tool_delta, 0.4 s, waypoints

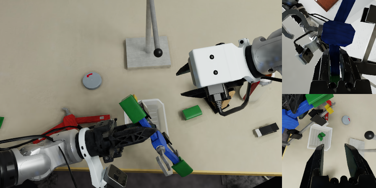R 75 426 244, -72 68 10, -22 -37 90, 32. L 15 473 176, 96 -23 15, 7 74 67, 14. Camera 670, 0 89 46, 100 0 0

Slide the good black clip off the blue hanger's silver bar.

R502485508499533477499 L502477485520518495486
